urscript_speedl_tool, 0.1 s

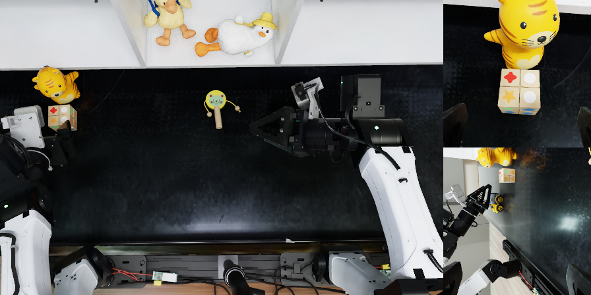R 92 681 196, -88 44 14, 45 89 3, 77. L -354 768 231, -9 58 81, 99 -1 11, 80. Camera 881, 2 97 24, 100 -2 0

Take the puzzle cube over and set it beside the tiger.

halt
